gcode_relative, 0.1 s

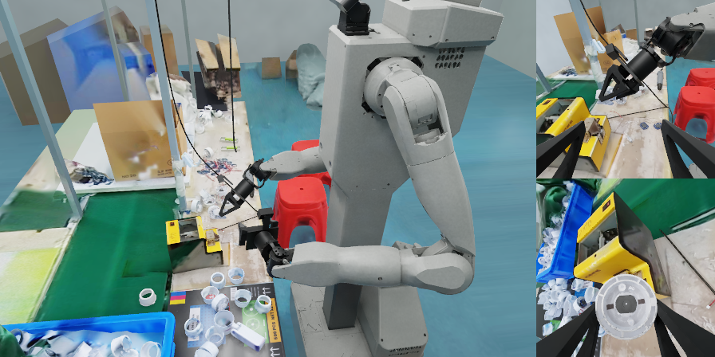R 488 -45 147, 73 43 -53, -1 -77 -64, 53. L 393 101 213, 28 -96 -10, -95 -26 -15, 80. Base. Camera 458 1026 1024, -11 -82 -56, -99 13 0

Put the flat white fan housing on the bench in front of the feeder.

T1 G91 G1 X-9.0 Y4.4 Z7.1 A3.9 B-0.5 C0.9 S45.9
T2 G91 G1 X-6.6 Y-3.2 Z3.6 A-0.8 B-0.8 C-1.0 S80.3
